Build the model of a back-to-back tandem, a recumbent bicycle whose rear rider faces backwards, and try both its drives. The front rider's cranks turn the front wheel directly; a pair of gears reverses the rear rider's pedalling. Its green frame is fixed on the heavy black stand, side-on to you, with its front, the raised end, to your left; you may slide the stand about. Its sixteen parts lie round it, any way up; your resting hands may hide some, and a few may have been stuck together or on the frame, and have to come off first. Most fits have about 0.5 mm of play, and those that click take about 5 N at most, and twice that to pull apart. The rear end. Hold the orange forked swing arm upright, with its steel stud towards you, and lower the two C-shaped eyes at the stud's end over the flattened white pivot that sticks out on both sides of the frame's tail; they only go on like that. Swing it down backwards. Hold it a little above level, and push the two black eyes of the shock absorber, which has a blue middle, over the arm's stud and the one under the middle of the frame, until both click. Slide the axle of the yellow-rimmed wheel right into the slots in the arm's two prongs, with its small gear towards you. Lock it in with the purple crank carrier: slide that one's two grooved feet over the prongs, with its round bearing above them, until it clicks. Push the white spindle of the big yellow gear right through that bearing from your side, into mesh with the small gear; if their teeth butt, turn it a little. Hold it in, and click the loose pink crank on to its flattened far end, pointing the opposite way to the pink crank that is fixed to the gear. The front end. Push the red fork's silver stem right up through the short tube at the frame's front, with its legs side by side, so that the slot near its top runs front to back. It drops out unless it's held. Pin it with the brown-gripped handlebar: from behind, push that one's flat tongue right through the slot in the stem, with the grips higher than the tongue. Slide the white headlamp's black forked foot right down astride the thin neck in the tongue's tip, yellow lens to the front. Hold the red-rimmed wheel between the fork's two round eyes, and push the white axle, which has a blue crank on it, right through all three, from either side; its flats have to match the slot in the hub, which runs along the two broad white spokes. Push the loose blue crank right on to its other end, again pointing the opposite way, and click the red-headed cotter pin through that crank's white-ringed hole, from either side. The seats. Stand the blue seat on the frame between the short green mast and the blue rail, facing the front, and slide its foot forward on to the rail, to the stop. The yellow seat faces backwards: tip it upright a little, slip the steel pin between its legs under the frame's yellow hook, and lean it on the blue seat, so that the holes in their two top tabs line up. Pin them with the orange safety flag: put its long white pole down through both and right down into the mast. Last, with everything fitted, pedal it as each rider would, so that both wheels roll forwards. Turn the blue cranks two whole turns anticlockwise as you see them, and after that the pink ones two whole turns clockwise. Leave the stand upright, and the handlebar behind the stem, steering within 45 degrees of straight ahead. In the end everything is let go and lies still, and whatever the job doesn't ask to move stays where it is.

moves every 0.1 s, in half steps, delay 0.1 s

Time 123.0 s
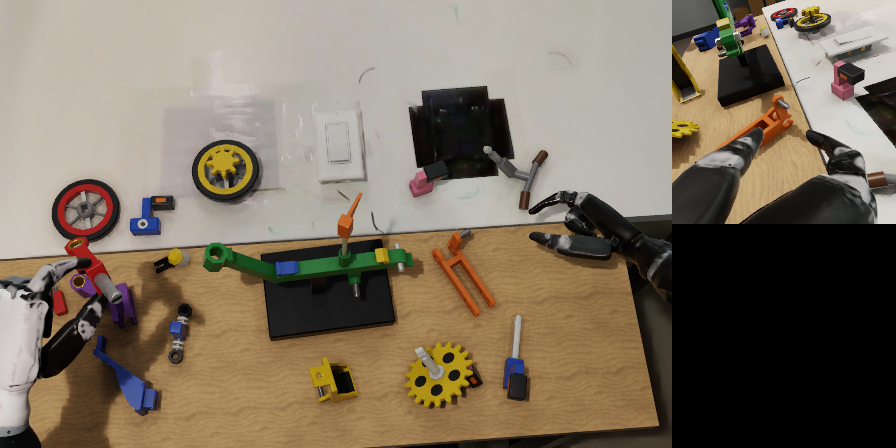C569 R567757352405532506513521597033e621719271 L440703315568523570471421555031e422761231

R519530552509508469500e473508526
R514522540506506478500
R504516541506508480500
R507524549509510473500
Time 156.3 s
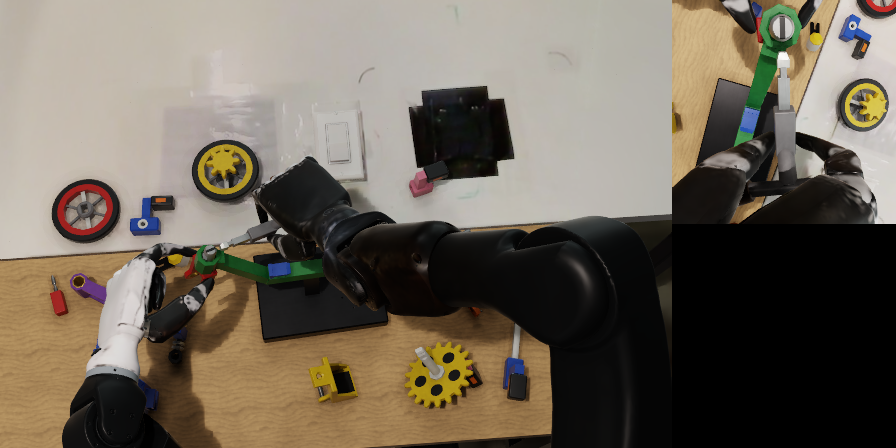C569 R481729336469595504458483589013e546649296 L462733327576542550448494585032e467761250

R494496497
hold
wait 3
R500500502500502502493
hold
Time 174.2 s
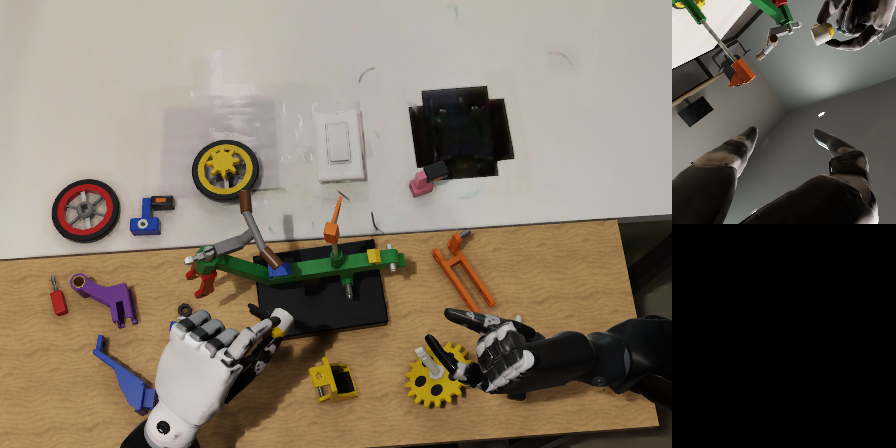C569 R527704301416507554451447430043e627711266 L488713304577506563493402518021e439768225

R471514489525496494500 L566460506513500491490e532496541
R467510489531498495500 L557460509511498491490e520492544
R476504494518498500500e477536508 L540476504508502497490
R472500495520498500500e473542510 L516488501
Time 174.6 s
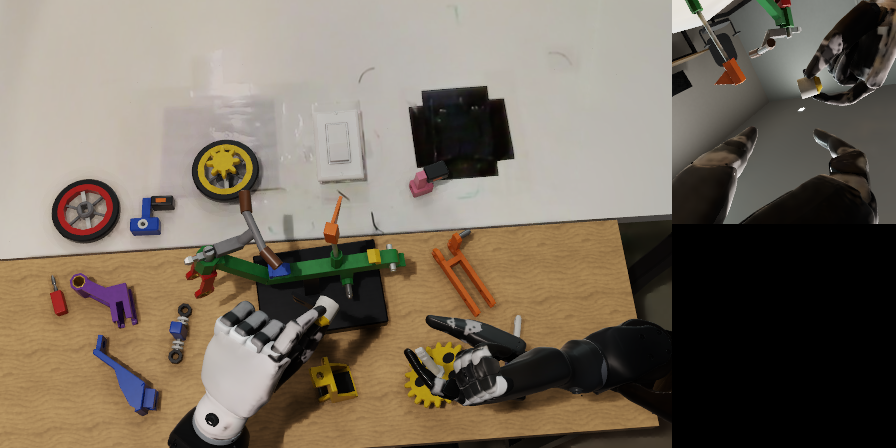C569 R522707299415501553450463422043e624716268 L500706306577497564488401510021e446768231

R466506497530500499500 L502496502
R460508496532498499500 Le475494510
R464504499528498501500 Le471494511
R470498499522500502500
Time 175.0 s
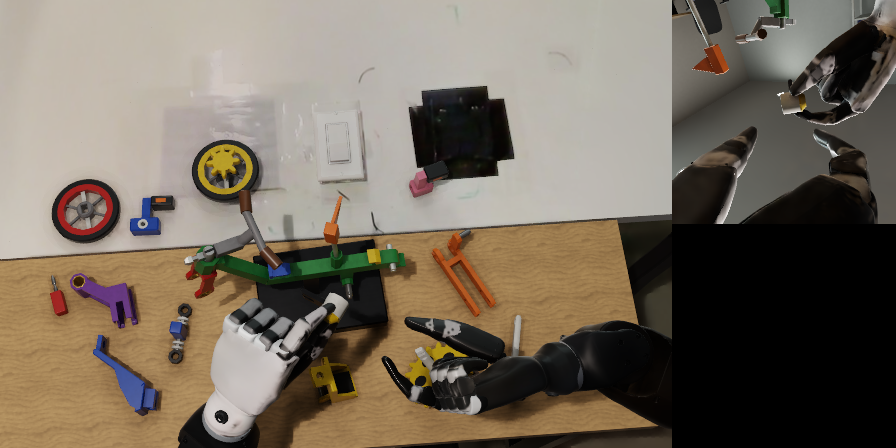C569 R515708298415490551451484415043e618723271 L501705306577496564487401509021e446768233

R474498502516500501500e471530511
R478496504512500501500e473530508
R480498504510502503500
R482502502510502501500
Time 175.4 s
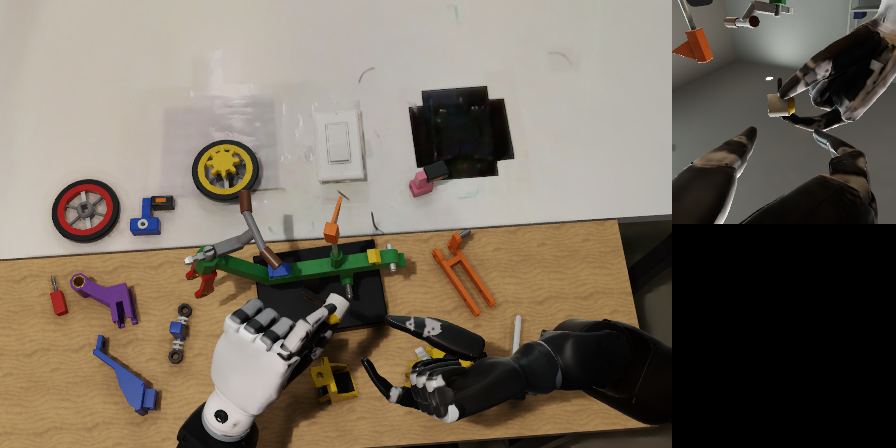C569 R511707298415483550450494414043e614727273 L501705306577496564487401508021e444767234

R484504502510500501500 Le483496506
R484502502510500501500 Le484496504
R489500505
R496498504
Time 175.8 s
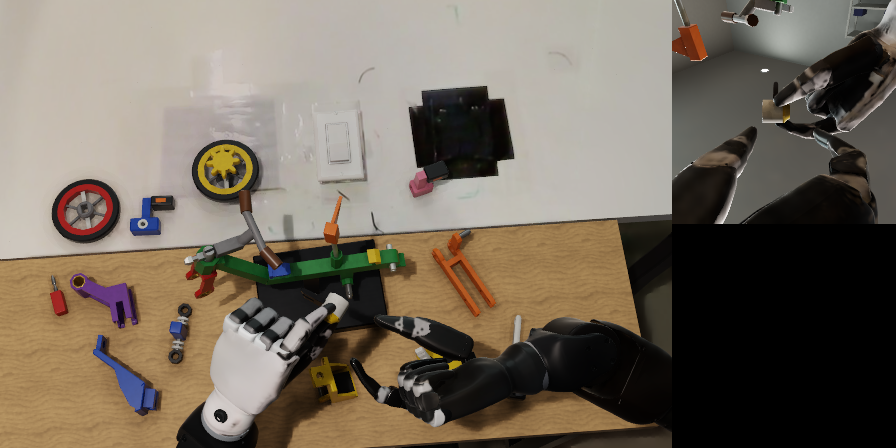C569 R509709298415480550450499414043e612729274 L501705306577496564487401509021e442767235

R498498504
R498498504
hold
hold
hold
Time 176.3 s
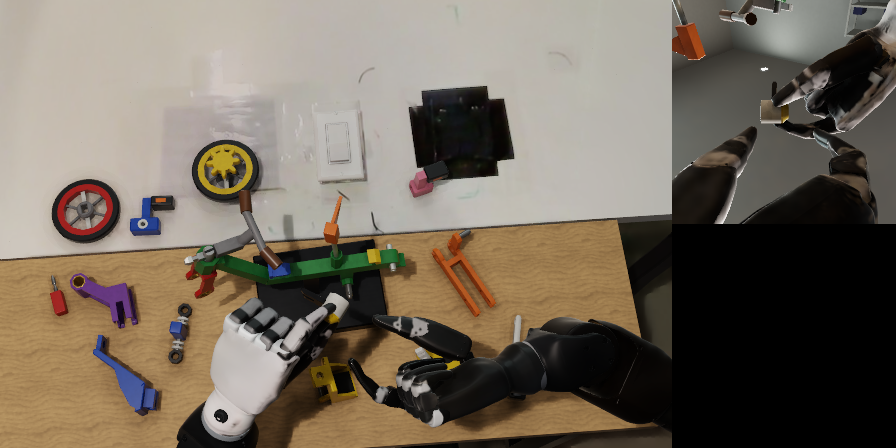C569 R509708299415480549450499414043e611729274 L501705306577496564487401509021e442767235

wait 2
R487496513496500498500
R478492522494500497500
R474486524494500497500
R483490512
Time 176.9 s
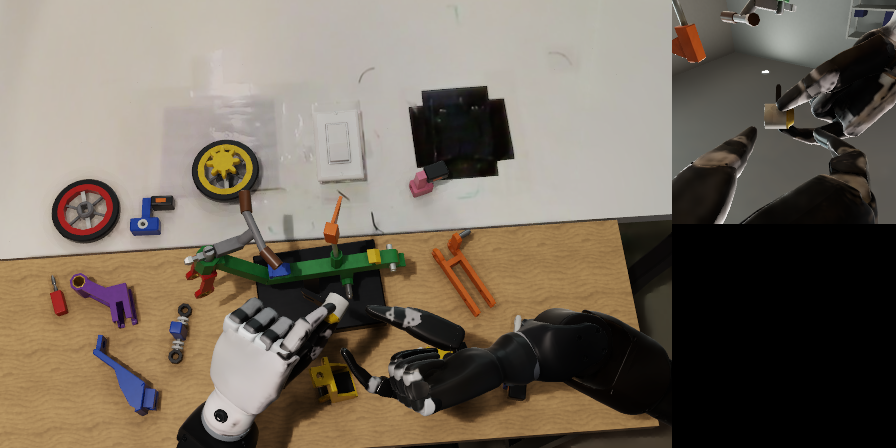C569 R506707302415482550449497414043e609728277 L501705306577496564487401509021e442767235

R485492509
R485496509
R485496511
R489498507
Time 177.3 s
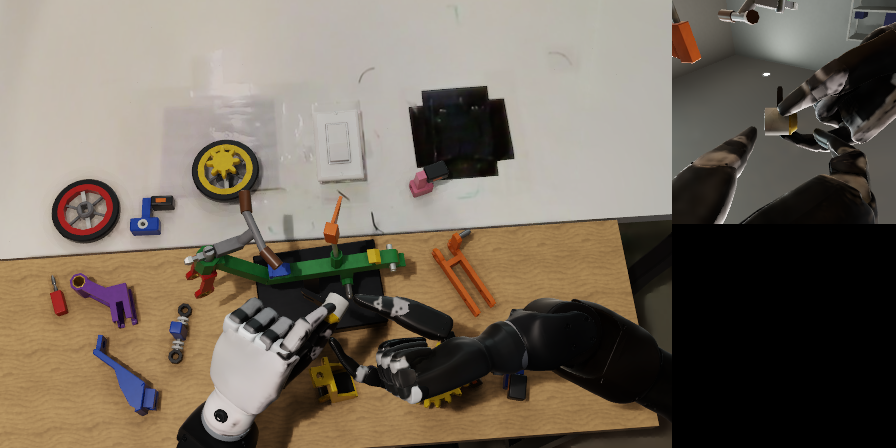C569 R503706304415482550450497414043e606728280 L501705306577496564487401509021e442767235

R489498507
R487500507
R485498507
R485498507
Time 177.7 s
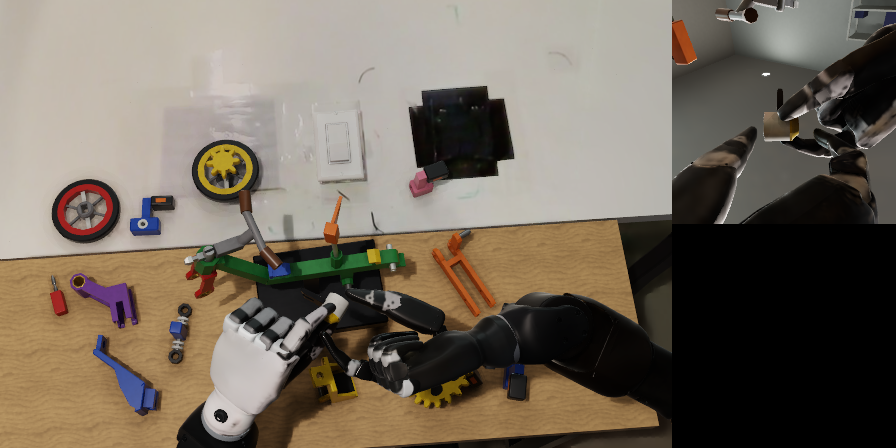C569 R501705305415482550450497414043e604728281 L501705306577496564487401509021e442767235

R491500505498500500460
R498500502498500500460
R500502500498500498480
R498502498500500498481
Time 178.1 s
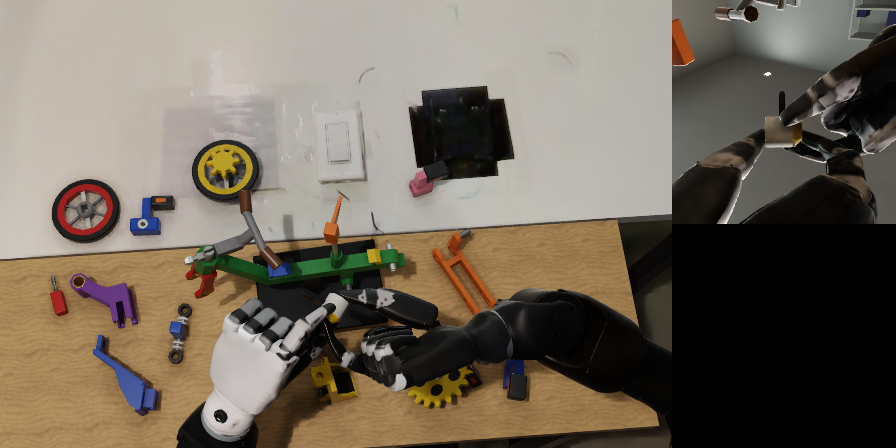C569 R500705306416482551449496414025e603728282 L501705306577495564487401508021e442767235

R498504498500500500481
R500504498498500500481
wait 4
L500500500500500500529
L500500500500500500529
L500500500500500500517
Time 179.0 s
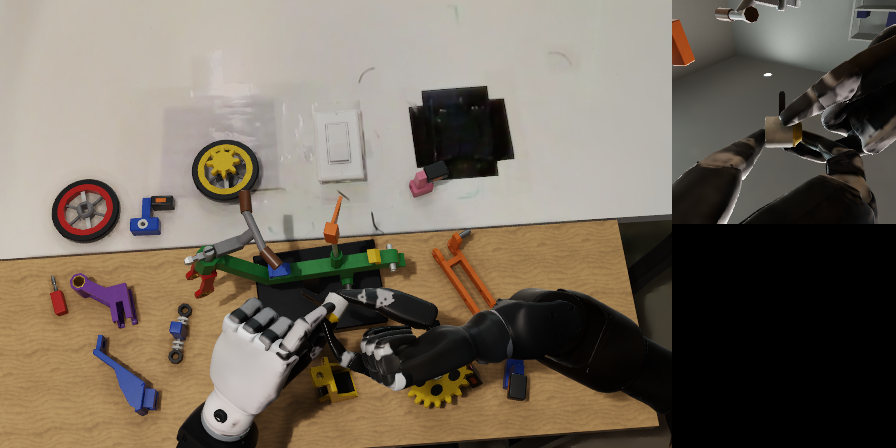C569 R500705306416483551449496414025e603727282 L501705306577495564487401509028e442767235

L500500500500500500505
hold
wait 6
L479502484
L459502468
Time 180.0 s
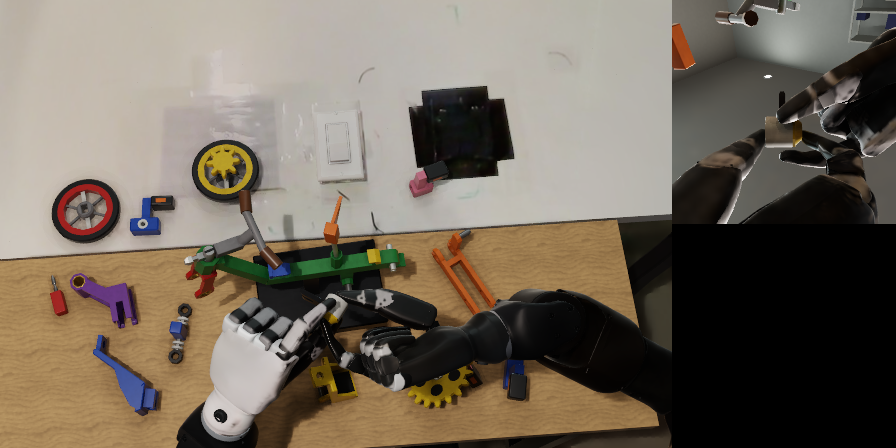C569 R500705306415483551449496414025e603728282 L501705305577495564487401508037e441767234

R516496503487502507490 L441504466498498500500
R531492509475506514490 L430508471494498499500
R527498509481506510490 L449508483
R526500506483506510490 L448510497492498501500
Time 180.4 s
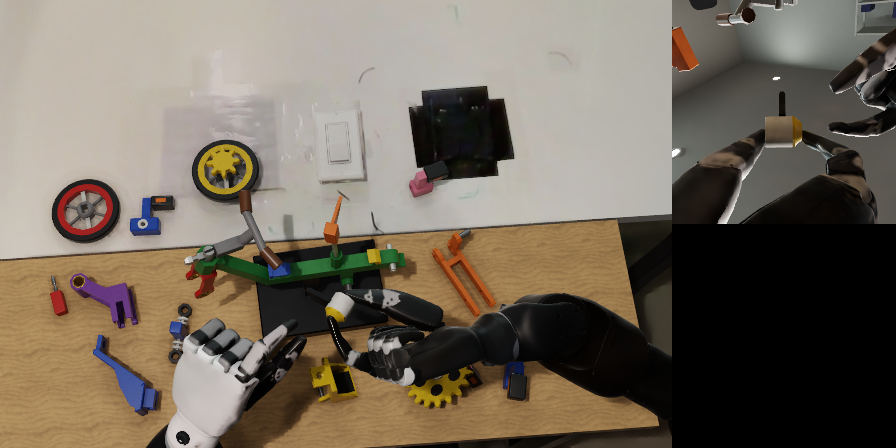C569 R502704306417484553449485416025e604729280 L490705300577495564486401510037e433766228

R528496505481506512490 L437508506486498499500
R530498505479506512490 L427510509484496500500
R529500507477504514490 L428510517482494500500e440478480
R529498507477504514490 L429510526478492498500
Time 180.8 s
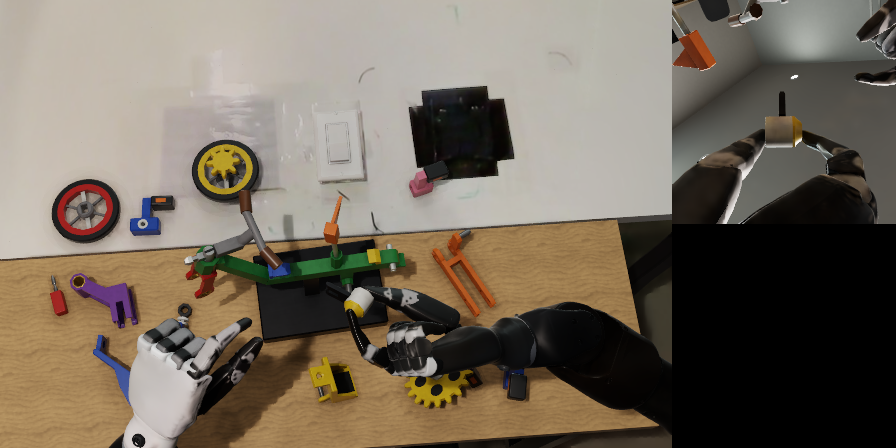C569 R507703307420485558448469420025e607731276 L479706301577500564484403519037e424763224

R529500507479506514490 L431508528478492496500
R529500507479506514490 L431502528480492494500
R528500505477504514490 L429496529480490494500
R528500505479504514490 L431494530480490496500
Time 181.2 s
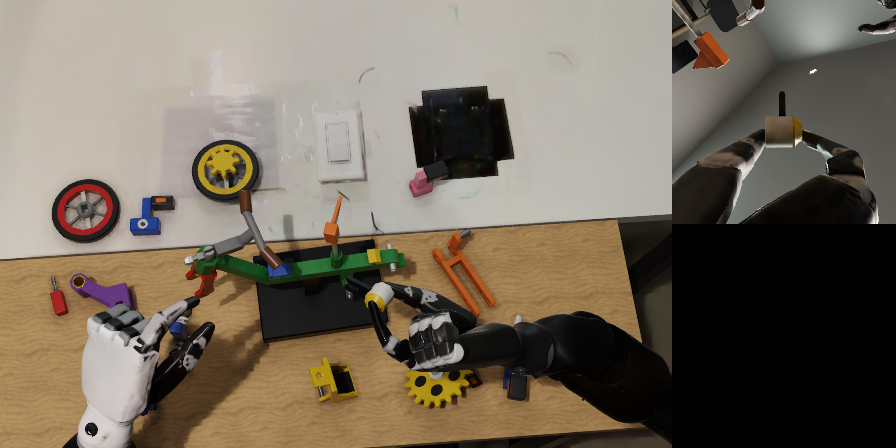C569 R512702308423487562450452428025e609734271 L465707306574506567478408532037e415759222

R526500506478504516490e501528470 L431488526480492496500
R526502506478504516490e497530468 L428486523478492498500
R524504504477502514490 L430482522480492500500
R526504504472500517490 L428484517480492502500
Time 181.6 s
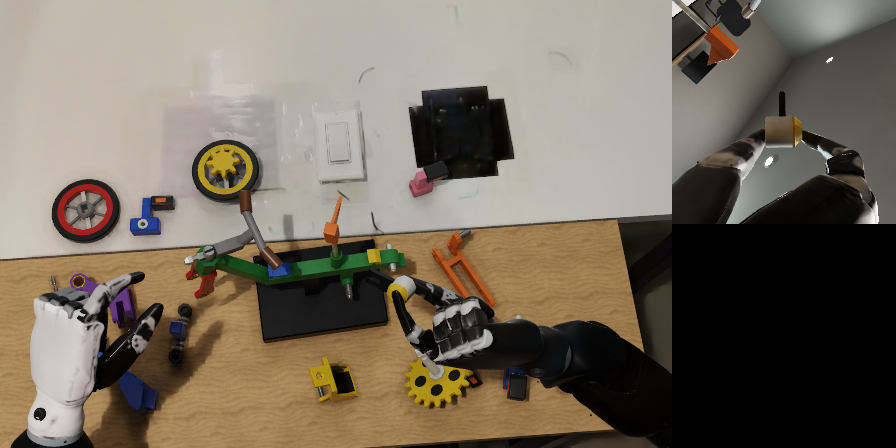C569 R518700310426488566455435439025e610738266 L450706312571516569472417548037e407754222

R529502507470502521490 L426488517478492502500e464470499
R520504506481502512490 L451492511486492503500e486486501
R520504504481502514490 L480492504
R527500509474502520490e491530467
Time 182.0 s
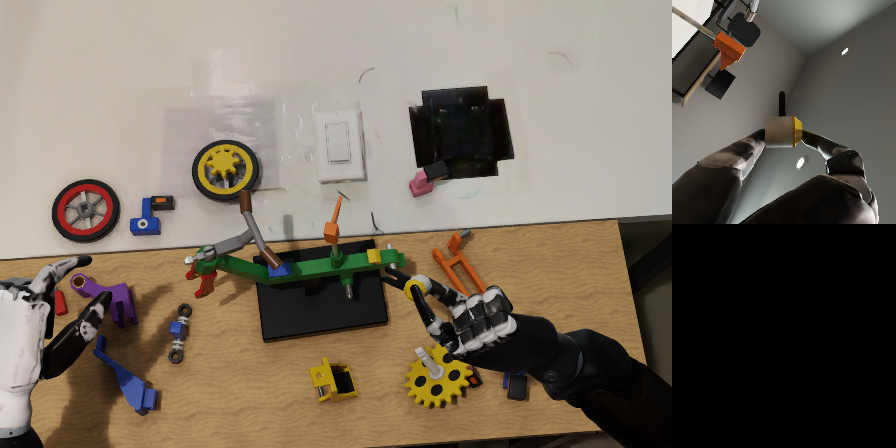C569 R522700311427492568463421451025e611741261 L440704315567524570471421555037e402749222

R533500509468502523490e490534461
R533504509466502523490
R533506509468502523490 Le514512503
R535504511468502523490 Le516514505
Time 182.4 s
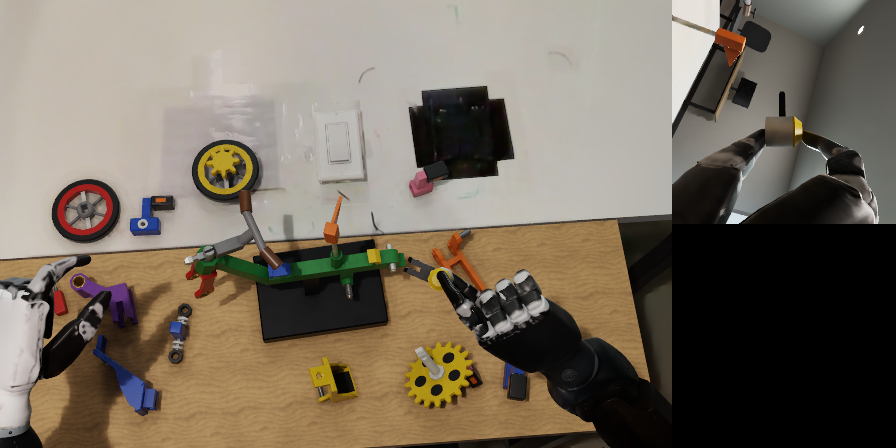C569 R528699313429495570475408469025e610745256 L440704315567524570471422555037e402750222

R539502514468502523490 L500496500
R541500512470502523490
R545500514468502521490e497518468
R547500516468502521490e495516469
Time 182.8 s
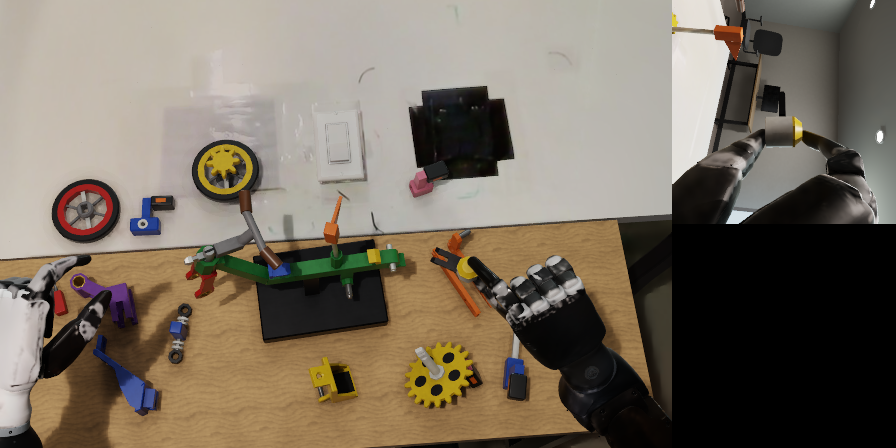C569 R536698316430500571491401491025e610747251 L440704315567524570470422555037e403751222

R547500514470502519490 Le516512505
R541502512474500516490 Le518514506
R535500509481502512490
R529500511485502509490e495510486
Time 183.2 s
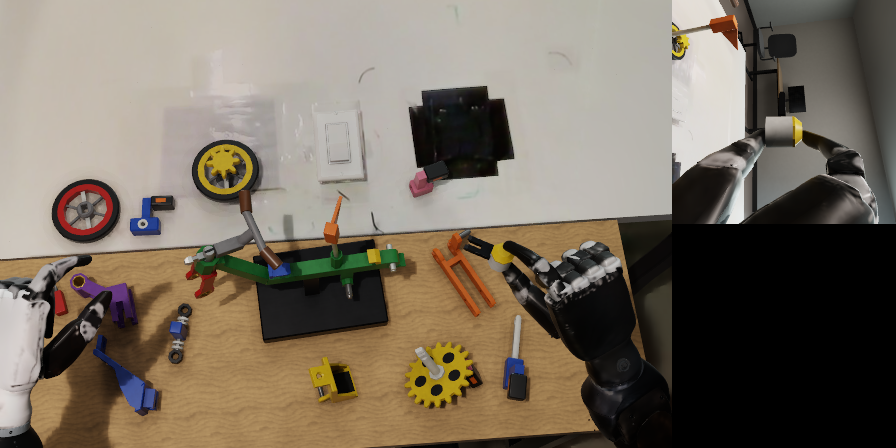C569 R545698319429505571506401513025e611749247 L440704315567524570471422555037e405752223

R523500508487502507490e489512487
R522498506489502507490
R518500504491500507490
R516500505493500505490 Le518512506
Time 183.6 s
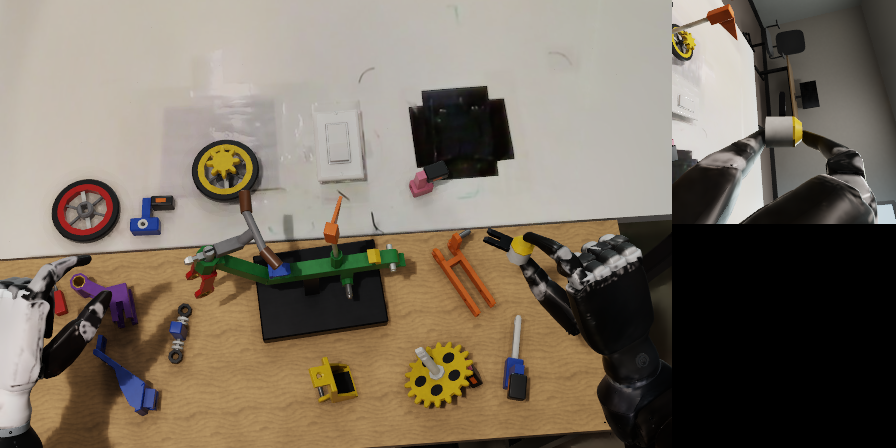C569 R548697320429507570510403521025e611749245 L440704315567524570471422555037e405753223

R517502508491502505490 Le518512506
R517500508491502505490e491510493
R514500505494502503490e486512495
R506500501
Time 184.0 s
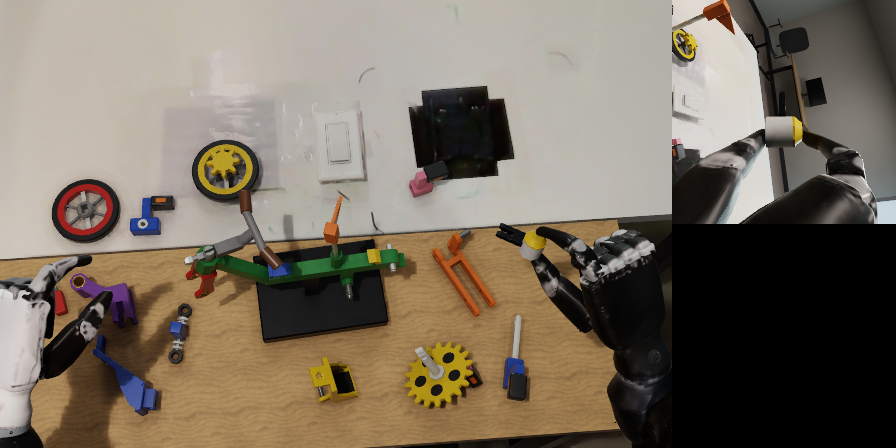C569 R551697322430509571513404525025e611749245 L440704315568524570471422555037e407754224

hold
hold
hold
hold
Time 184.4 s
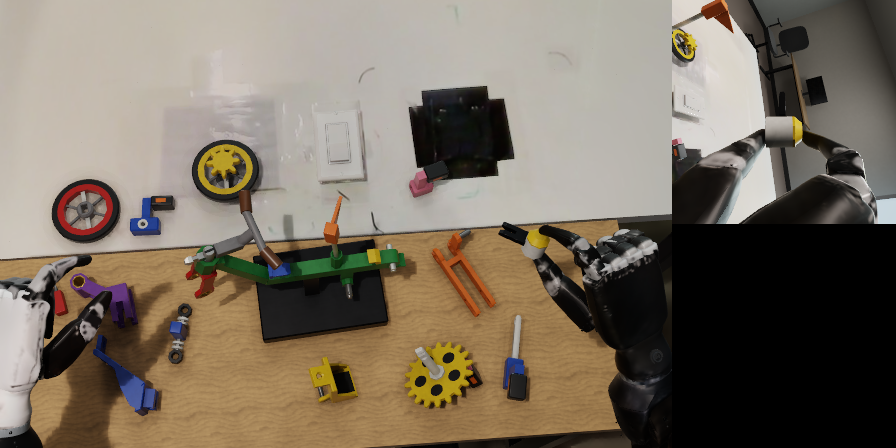C569 R552697322430509571514404526025e610750244 L440704315567524570471422555037e407754224

R523498508487500509490
R546496518474498518490
R558498524470500519490
R558500526468500519490
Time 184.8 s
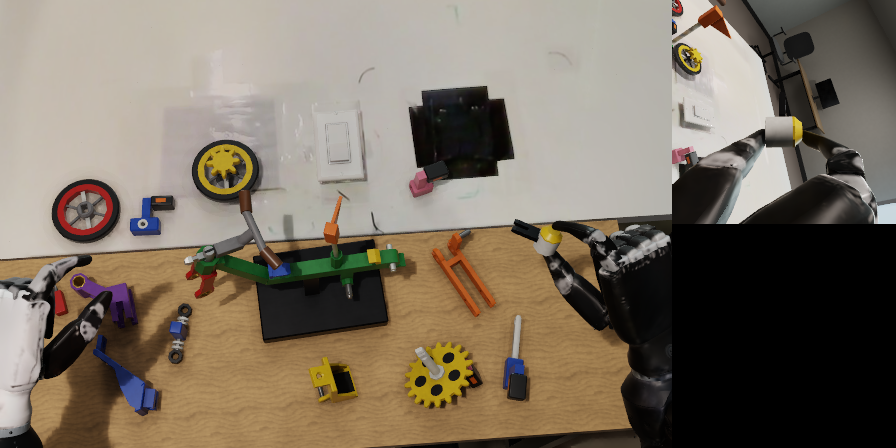C569 R556697323426510567522410537025e611749244 L440704315567524570471422555037e407754224

R524498524475494508490e504490518
R490492523486488497490e496488538
R456480520497484488490
R436476516506482480490
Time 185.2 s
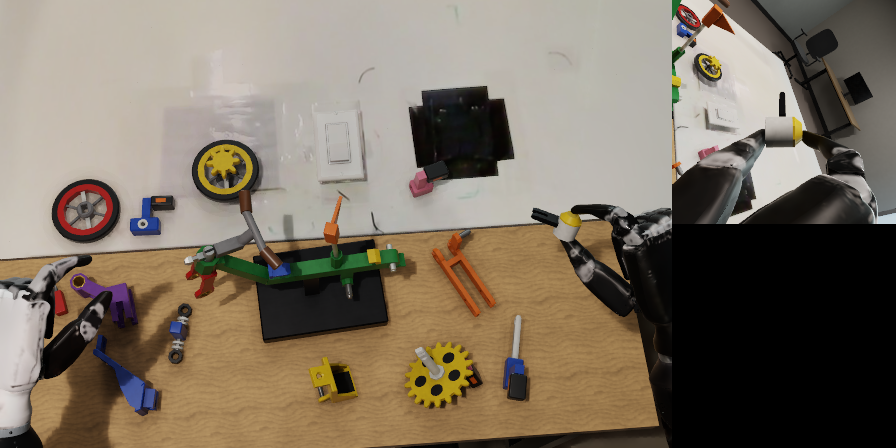C569 R558697328422519560521418554025e613746248 L440704315567524570471422555037e407754224

R439478510508484481490
R441482511508484479490
R433486510508482475490e484476565
R445486507508486479490e481482554
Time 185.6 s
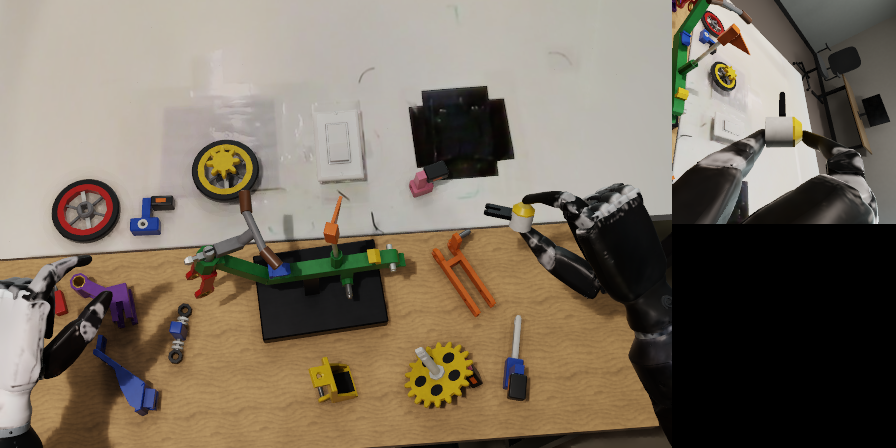C569 R545696329419531550500415552025e612741259 L440704315567524570471422555037e407754224

R443484505510486481490
R431494506508484475490
R445492505508486481490
R447488503512486481490
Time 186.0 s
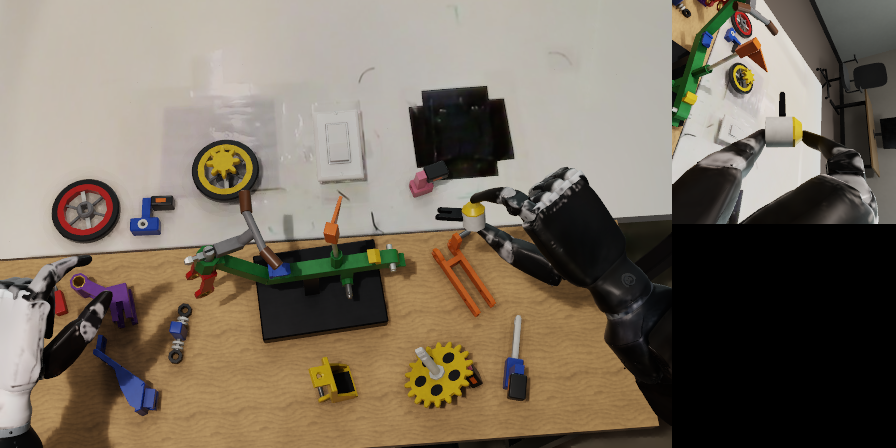C569 R533696329419541542482414548025e609737268 L440704315567524570471422555037e407754224

R436498502512484475490
R450498501510488481490
R448492501512486483490
R438500500514482477490
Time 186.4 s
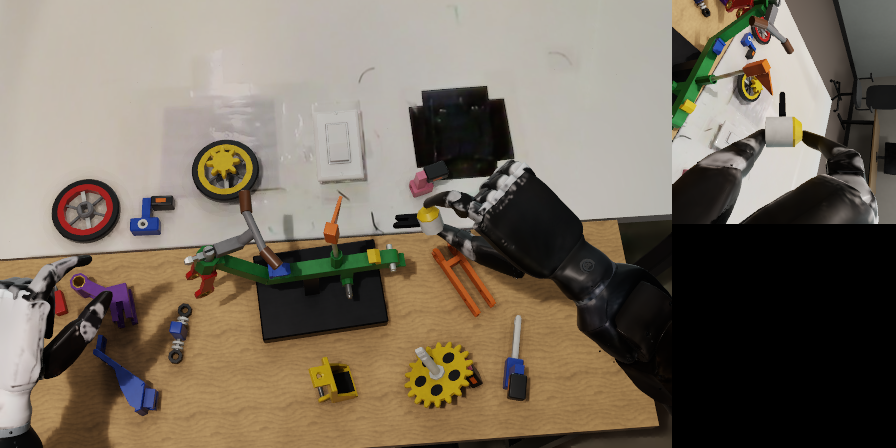C569 R523697329422549538466415540025e606732276 L440704315567524570471422555037e407754224

R450496501512486483490
R448490499515484487490
R436494498518480484490
R446492499513484487490
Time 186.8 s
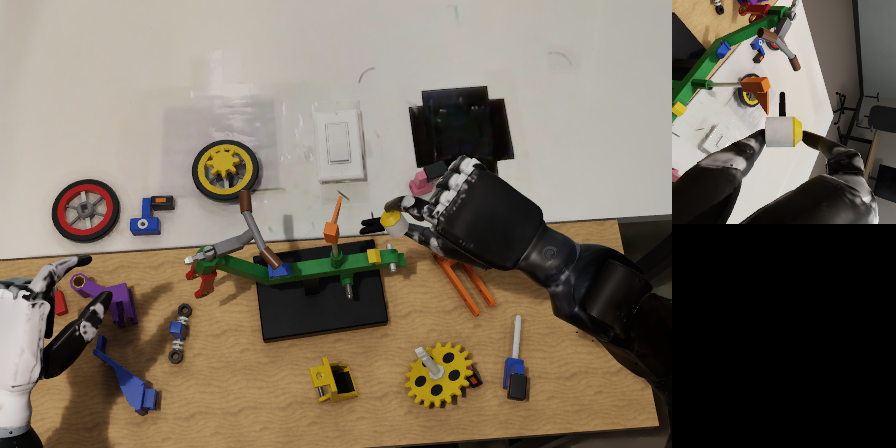C569 R514698328424556534452417529025e602728282 L440704315567524570471422555037e407754224

R444484499515482489490
R434484498517478488490e471446548
R446482499513484491490e482444539
R446480499517482490490
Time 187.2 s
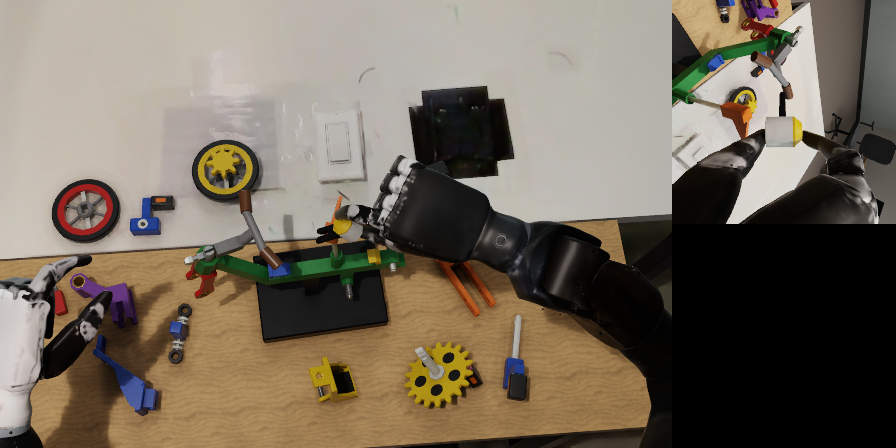C569 R502698326425560528442420515025e596722290 L440704315567524570471422555037e407754224

R436478500519476488490
R447480503515482491490e472438538
R442482501515482487490e468424539
R435488506520480480490
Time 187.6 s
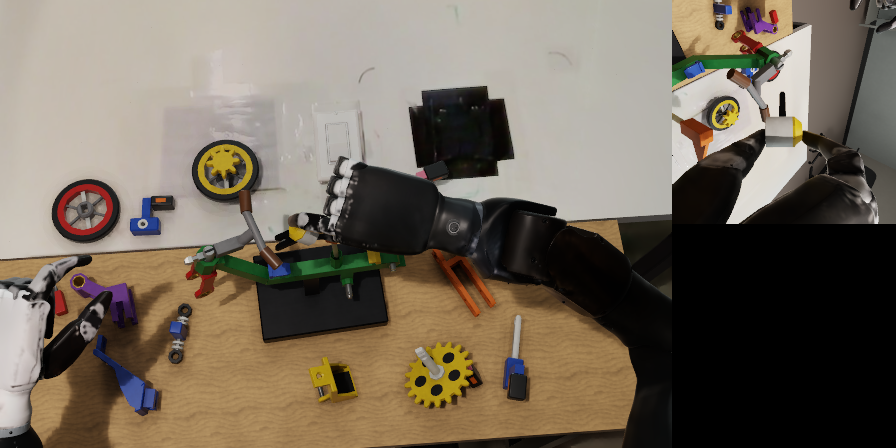C569 R490697325426564521434425497025e589711298 L440704315567524570471422555037e407754224

R453482508515486487490
R450486501513486485490e469400527
R443502503516482475490e461358527
R442506515523484468490
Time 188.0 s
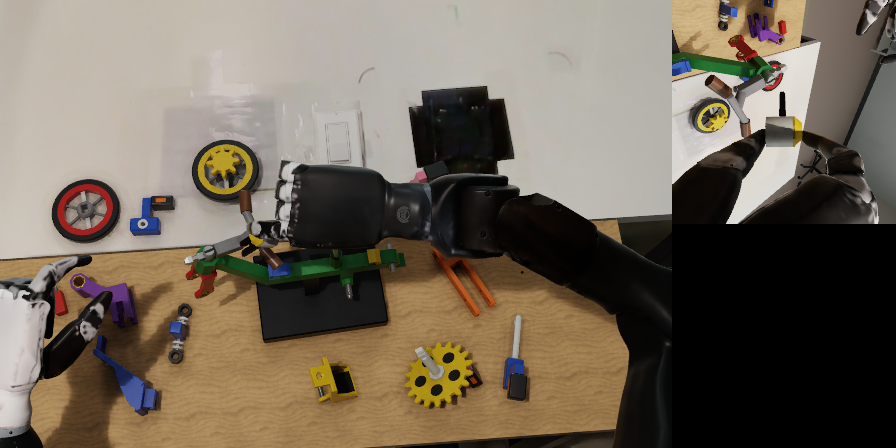C569 R481700324431571517427433484025e582697302 L440704315567524570471422555037e407754224

R443494513527484468490
R447500505523484470490e414354498
R452504498521486472490e413378488
R460500500518490478490
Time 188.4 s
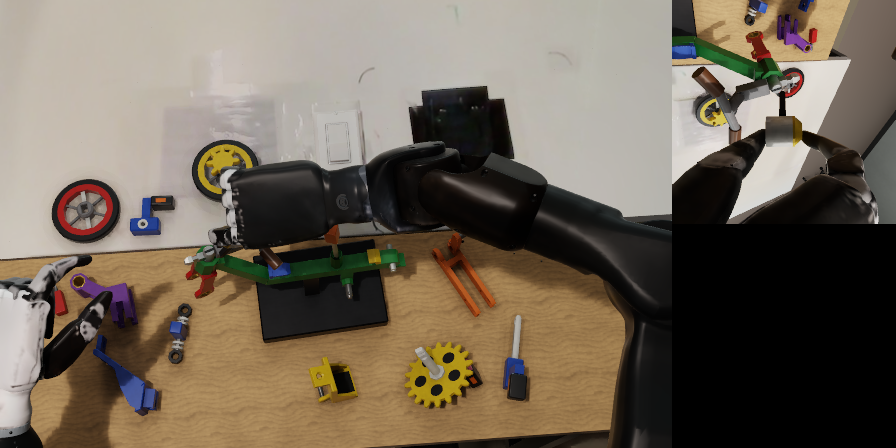C569 R473705326445581519418452470025e571673305 L440704315567524570471422555038e407754224

R474492500513492489490
R480498498509494493490
R484506497507494491490e459462488
R486510499507496489490e457462486
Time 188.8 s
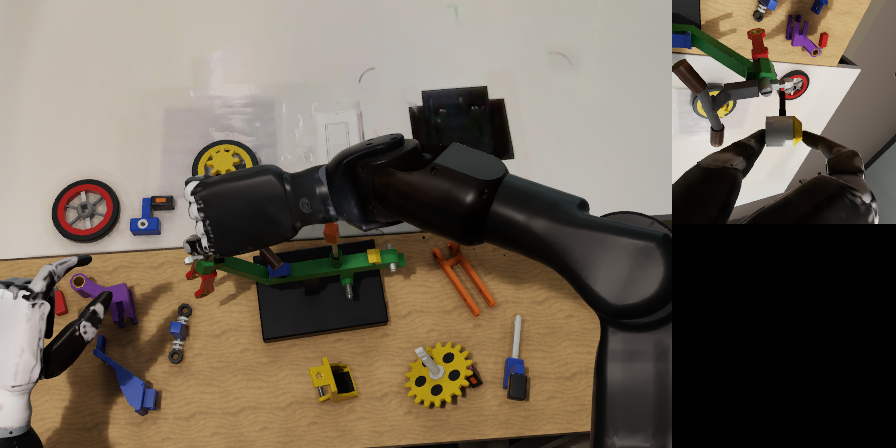C569 R468706326452585522416461463025e560662303 L440704315567524570471422555038e407754224

R482502498509496491490
R482498498507496495490
R484502500505496494490
R488506501505496492490e459472484
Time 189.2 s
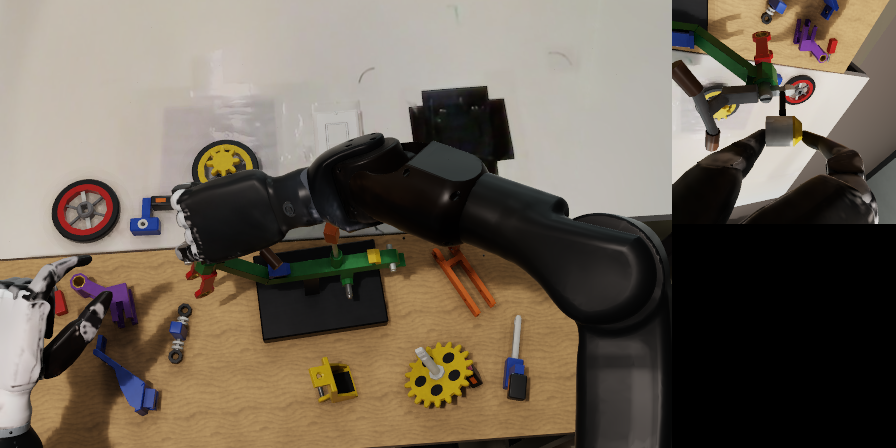C569 R466708325456587523415467459025e554658301 L440704315567524570471422555038e407754224

R490502499507496493490
R490494499506498497490
R494492501
R500494504
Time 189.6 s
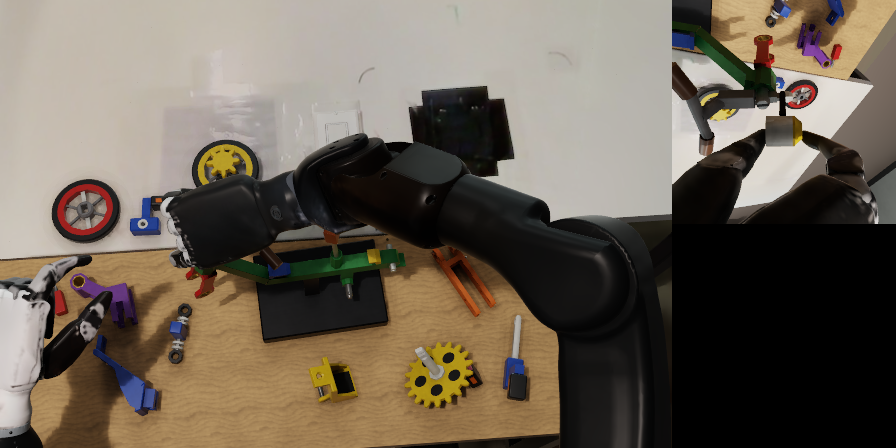C569 R464710324459588523414471457025e550655300 L440704315567524570471422555038e407754224

R500494504
R500494504
R500496504
R500496504
R500498504
R500498504
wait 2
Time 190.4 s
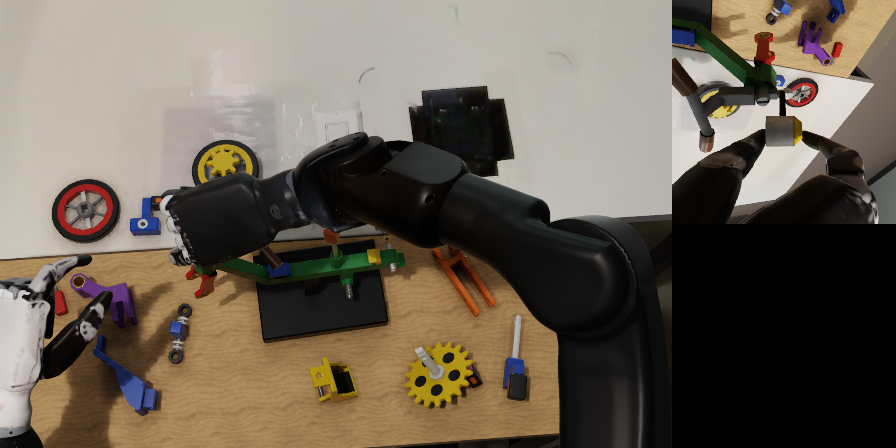C569 R465709325459588524414472457025e549655299 L440704315567524570471422555038e407754224

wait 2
R498502504500500504490
R497504508501500508490
R499506506499500506490
R502508502e498500500
R502506500e496496498
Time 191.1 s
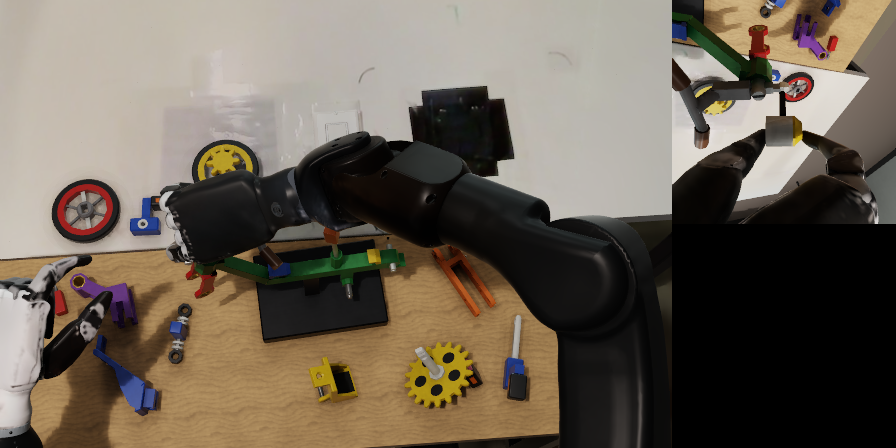C569 R464709326456586525415469457025e550656300 L440704315567524570471422555038e407754224

hold
hold
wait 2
R498502498502502502490
R494504497
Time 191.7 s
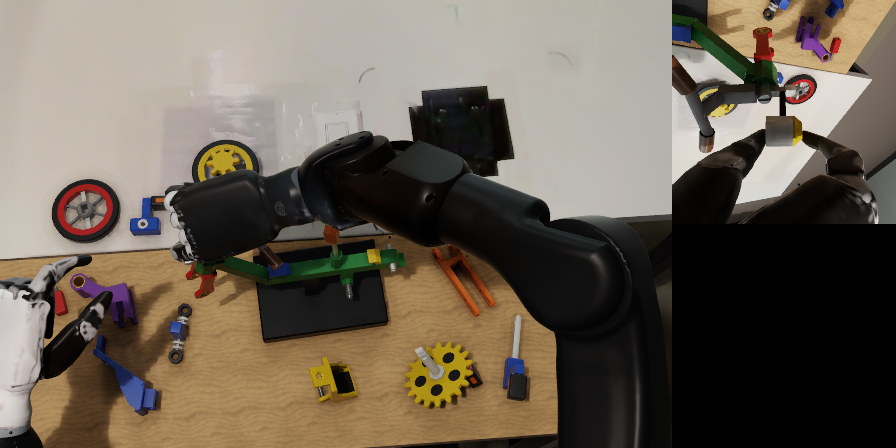C569 R464709327455586526415468458025e549656300 L440704315567524570471422555038e407754224

R499506494
Re494494495
Re494494495
hold
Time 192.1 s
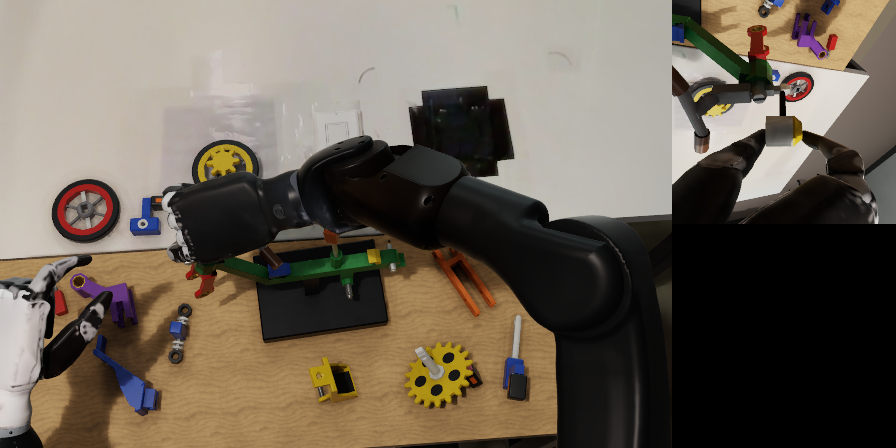C569 R464710326456586526415468458025e549655300 L440704315567524570471422555038e407754224

hold
hold
hold
hold
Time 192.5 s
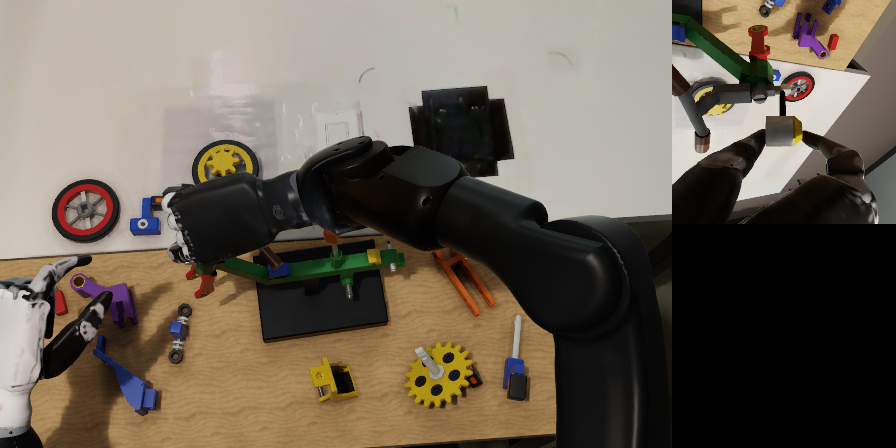C569 R464710326455586526415468458025e549655299 L440704315567524570471422555038e407754224

R502504500
R502506500
R502506500
R502504500e494494497
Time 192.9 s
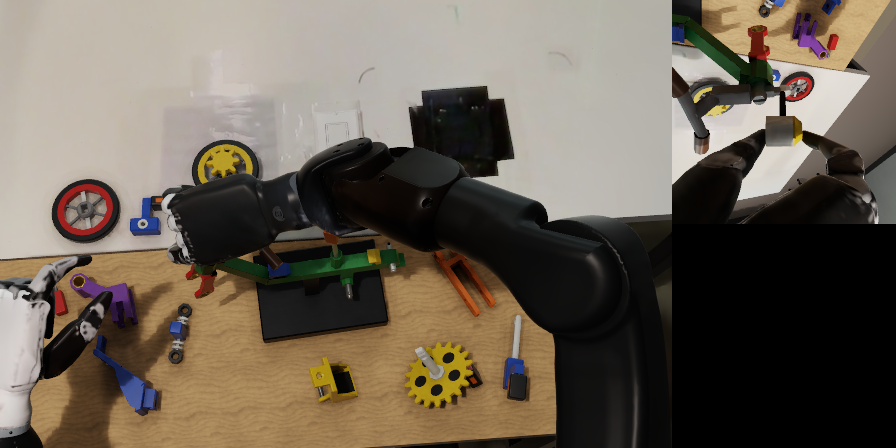C569 R463710326455586526415468458025e549655299 L440704315567524570471422555038e407754224

R502504500e494494495
hold
hold
hold
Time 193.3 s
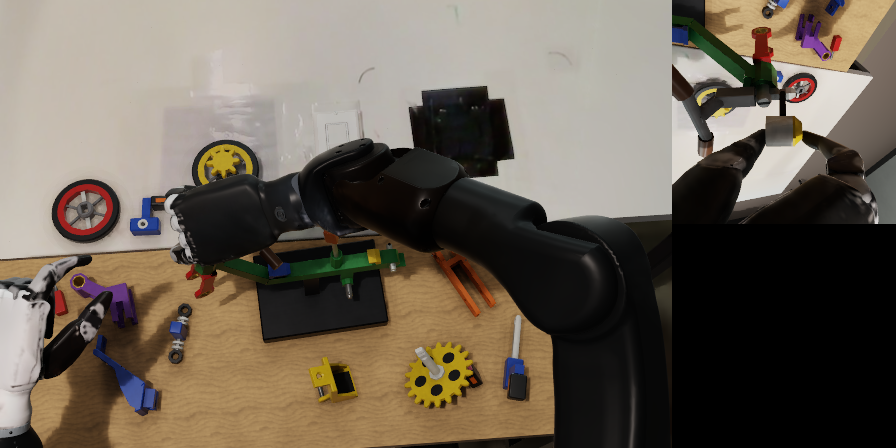C569 R464711326456586526415469458025e548654299 L440704315567524570471422555038e407754224

hold
hold
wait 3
R500504500502500498490
R500508498
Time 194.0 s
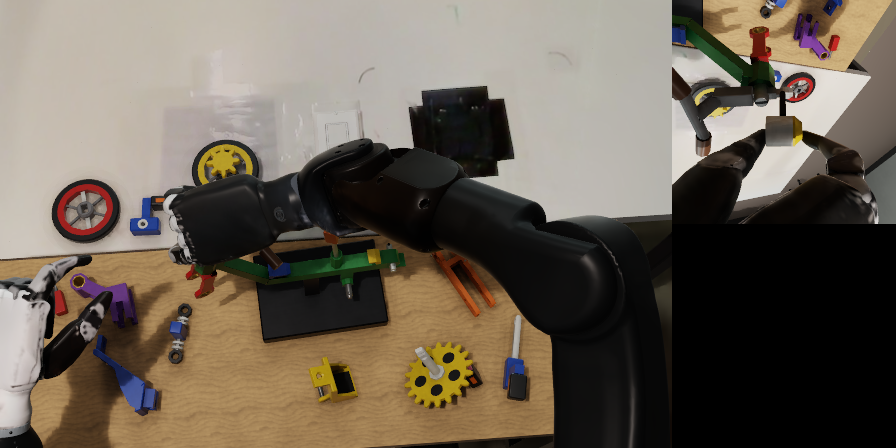C569 R464711326455586526415468458025e548654299 L440704315567524570471422555038e407754224

R498510498
R498512500e484496495
R500510502e486496495
R502508500
